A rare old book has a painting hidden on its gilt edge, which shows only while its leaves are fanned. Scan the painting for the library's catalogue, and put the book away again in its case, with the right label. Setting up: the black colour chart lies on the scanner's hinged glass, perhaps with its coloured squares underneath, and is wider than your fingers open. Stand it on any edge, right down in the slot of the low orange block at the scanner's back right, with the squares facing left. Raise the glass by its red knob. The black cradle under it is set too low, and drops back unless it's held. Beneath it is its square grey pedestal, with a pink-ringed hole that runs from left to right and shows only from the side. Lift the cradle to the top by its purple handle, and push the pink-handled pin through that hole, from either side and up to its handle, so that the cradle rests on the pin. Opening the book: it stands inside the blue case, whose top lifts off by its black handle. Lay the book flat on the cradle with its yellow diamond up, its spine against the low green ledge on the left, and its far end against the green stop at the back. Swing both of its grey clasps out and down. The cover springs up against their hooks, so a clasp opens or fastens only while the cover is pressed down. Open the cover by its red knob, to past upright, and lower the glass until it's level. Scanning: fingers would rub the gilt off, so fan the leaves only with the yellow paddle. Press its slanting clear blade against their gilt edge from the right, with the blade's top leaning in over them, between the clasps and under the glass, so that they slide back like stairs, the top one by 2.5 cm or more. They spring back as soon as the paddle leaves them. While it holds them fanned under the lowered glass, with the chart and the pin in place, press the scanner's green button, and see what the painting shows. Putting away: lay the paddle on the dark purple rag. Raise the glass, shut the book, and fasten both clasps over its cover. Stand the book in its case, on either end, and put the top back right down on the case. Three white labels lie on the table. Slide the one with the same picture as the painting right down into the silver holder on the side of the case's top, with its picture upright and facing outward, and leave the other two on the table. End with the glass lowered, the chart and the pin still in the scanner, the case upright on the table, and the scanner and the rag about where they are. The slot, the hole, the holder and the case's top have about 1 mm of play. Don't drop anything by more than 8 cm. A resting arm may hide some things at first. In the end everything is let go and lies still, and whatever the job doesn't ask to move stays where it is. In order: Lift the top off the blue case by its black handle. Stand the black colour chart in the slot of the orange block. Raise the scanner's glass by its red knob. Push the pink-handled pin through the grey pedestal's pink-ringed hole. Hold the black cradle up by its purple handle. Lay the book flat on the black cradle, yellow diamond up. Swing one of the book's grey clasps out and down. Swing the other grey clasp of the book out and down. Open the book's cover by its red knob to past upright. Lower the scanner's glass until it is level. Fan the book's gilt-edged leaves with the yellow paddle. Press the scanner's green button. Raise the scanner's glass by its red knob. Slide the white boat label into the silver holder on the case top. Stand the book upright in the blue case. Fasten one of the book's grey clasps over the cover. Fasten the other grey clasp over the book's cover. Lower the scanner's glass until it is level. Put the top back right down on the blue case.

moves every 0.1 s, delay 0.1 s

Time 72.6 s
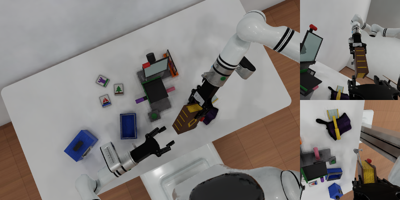C583 R541705264470575441547458423039e611636287 L522718246584494554547458423055e471688166

R499498500
R499498500
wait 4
L509499506500499499500
L518498512
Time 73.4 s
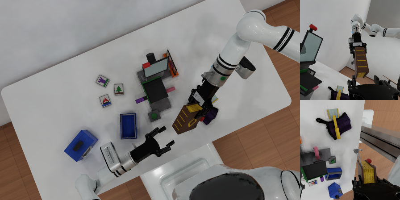C583 R541705264470574441547458423039e611636287 L523718246584494554547458423055e471689166

L522498513500499498500
L520498513
L518499511500499498496
L516498510
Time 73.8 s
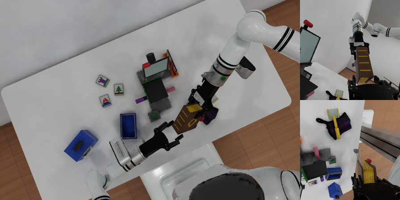C583 R541705264470574441547458423039e611636287 L532717252583492556547457423054e475690167

L509500506499500500469e499500502
L503499502500500500471e495498500
L497500501500499500482
L497501501500500500485
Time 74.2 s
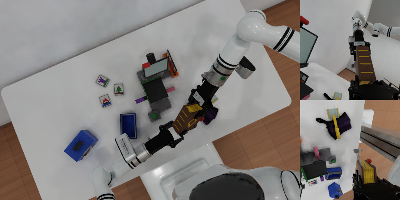C583 R541705264469574441547458423039e611636287 L535717253583492555547456423039e476691167

L498501501500500500485
L498500500500499500485
R501501499500500500521
R501501500500500500521
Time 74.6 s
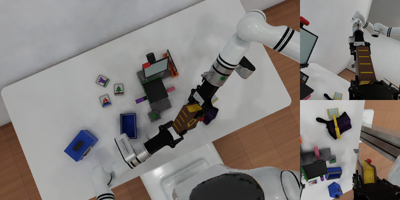C583 R541705264469574441548458423041e611636287 L534717253583492556547456423039e476691168

R501501501500501500515
L501498500
L501498500
L501498500
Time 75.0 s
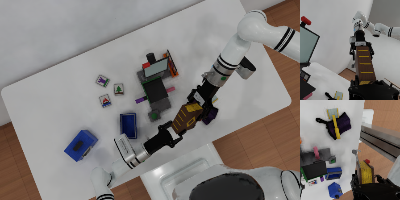C583 R541705264469574441547458423058e611635287 L534717253582492556548456424039e476691167

hold
R504489509
R509478517
R509476520
R505487511 L496503501494498495490
R501496503 L492507503488495490490
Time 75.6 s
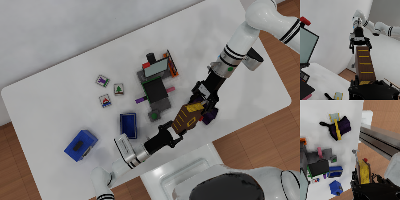C583 R544698270469574441547458422058e611632287 L533717254582491557547453425039e477691167

L491509504486493488490
L491509504486492488490
L492509504486493488490
L493508505486493488490e502500491
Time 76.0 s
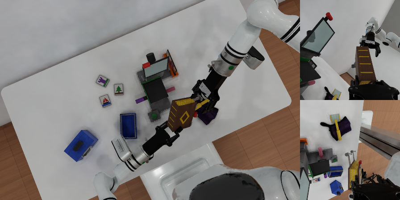C583 R544698270469574441547458422058e611632287 L530720255575490565544433439039e479692165

R497501514504501503487 L494507506488494489490e501499492
R493504530508503506487 L492507505490494491490
R493505535508504506492 L494507504491495492490
R495511532508505506475 L497506505491496492490
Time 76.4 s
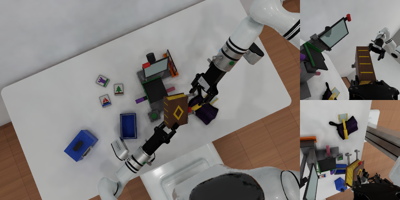C583 R542698279462577448548468418046e612632286 L527722258567490574535417456039e481692162

R495516532508506507476 L496505507491495491490
R498516529508505506485 L496505506492495492490
R497523522507505505500 L495506507491496492490e498499498
R494531515508505505500 L494507509491496491490e497499500
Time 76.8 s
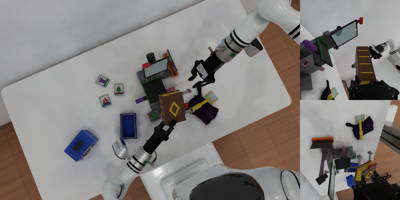C583 R540705291452578460544483412023e616635286 L526724261561491579526408470039e482692161

R495533510507505504500e514511496 L492508509492496492490
R492531506506503506500e512512496 L493509509491496492490
R489531507507503507500 L494509510491496491490
R488532504506504506500 L493509510492496492490
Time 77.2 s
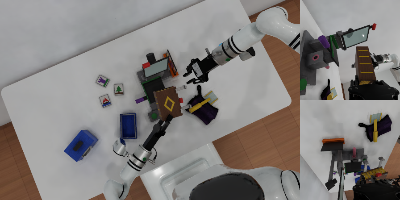C583 R536718295443577472540497409023e620640284 L522727265555494583515403483039e482692161

R494520499503502503500 L492512513490496492490
R499507498 L491512515490495491490
L492511513492496493490
L495510510495498496490e494500511
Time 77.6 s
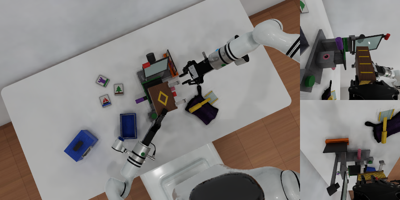C583 R535723295441577475539500408023e622644283 L519731269549498587505400495039e483693163

L496509508e493499514
L495508506499500499490
L498505505
L500503505499500499490
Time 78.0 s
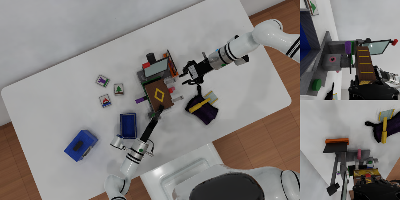C583 R535723295441577475539500408023e622644283 L517735272548500588502400499039e482693168

L500504504
L498506504499500499490
L499504504
L501500503
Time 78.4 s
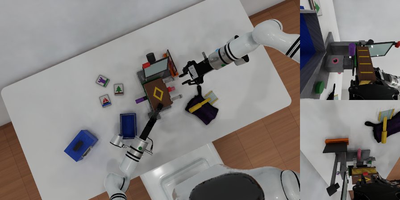C583 R535723295441577475539500408023e622644283 L516737274547500588501400500039e482693171

L502499500
hold
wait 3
L501503501
L500505503
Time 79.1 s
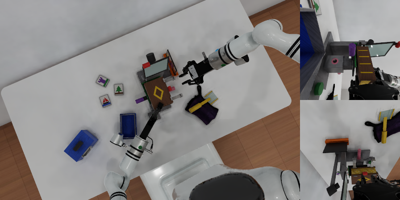C583 R535723295441577475539500408023e622644283 L516738274548500588501400500039e482693173

L500506505500499500490
L501502504
L499500503
L495501503
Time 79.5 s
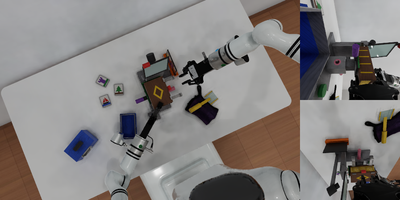C583 R535723295441577475539500408023e622644283 L516739276547500588501400500039e483693177

L495501502
L498501501
hold
hold
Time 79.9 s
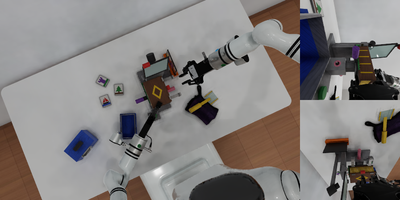C583 R535723295441577475539500408023e622644283 L515739276547500588501400499039e483693178

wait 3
R497503499500500500495 L499501501500500500504
R495507498500500500495
R495509496500500500494 L499500501500499500521
R495509496 L500501500500499500521
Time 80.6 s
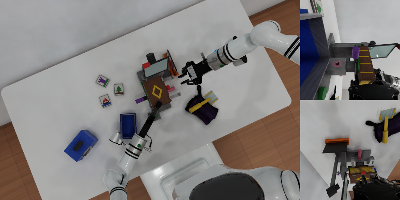C583 R533724295440577476539501408018e621645283 L515739276547499588500400499042e483693179

R495510496499500500495 L500502499499500500513
R494510496
R494510497500500499495 L497500492
R494509497 L493502485
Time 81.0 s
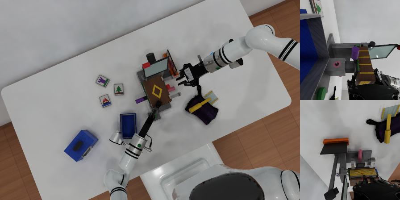C583 R531728294440577475538500408012e620648283 L514739276547499588500400499058e483693178

R494508497 L489501481
R495509497 L490500481
R496505497 L494500488
R497504498 L495500489
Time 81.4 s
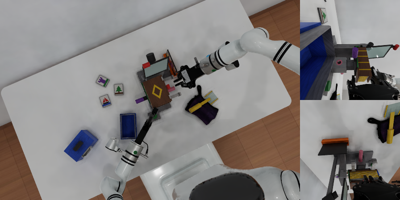C583 R529732293441577476538500408009e618649283 L511739269547500588500400500058e481693173

R497504499 L495499488
R498504498 L494500488
R498503498 L496500491
R498503499 L497499492e493497496
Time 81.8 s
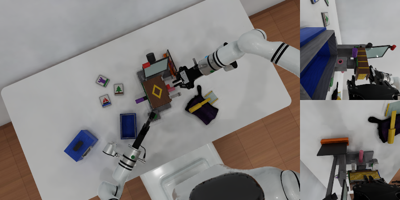C583 R528733293441577476538500408009e617650283 L508739265547500588500400500058e480692170

R499502499 L498499494e493497497
R498504498500500500492 L495499499
R497506498500500500491
R497506497
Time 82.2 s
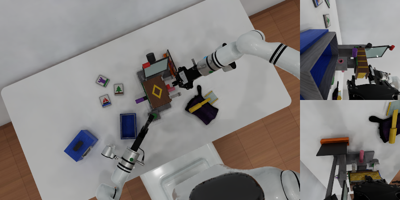C583 R527734292441577476538500408001e616651283 L507740263547500588500400500058e478692169

R498504498 L502498500
R499502499 L502498500
hold
hold
